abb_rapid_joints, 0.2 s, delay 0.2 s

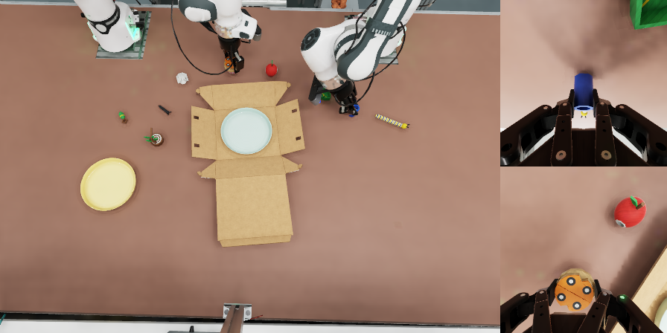R joints 44 19 27 -138 -20 154 -34, 135 -52 43, 0 1 -100, 84 54 0, 63. L joints -33 12 -7 -150 51 129 19, 317 398 38, 17 61 -78, -96 27 0, 27. Camera 838 29 927, -32 -1 -95, -2 100 0
T_ROB_R: MoveAbsJ [43.8,19.0,27.4,-138.1,-20.4,154.0,-34.1], vmax, fine, tool0;
T_ROB_R: g_MoveTo 62.7;
T_ROB_L: MoveAbsJ [-33.1,12.2,-7.5,-149.9,50.6,129.1,19.4], vmax, fine, tool0;
T_ROB_L: g_MoveTo 26.5;

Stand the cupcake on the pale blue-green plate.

T_ROB_R: MoveAbsJ [37.3,13.8,30.2,-132.5,-12.8,143.7,-44.7], vmax, fine, tool0;
T_ROB_R: g_MoveTo 48.9;
T_ROB_L: MoveAbsJ [-33.1,-1.5,-11.6,-153.8,29.5,128.9,43.5], vmax, fine, tool0;
T_ROB_L: g_MoveTo 13.6;
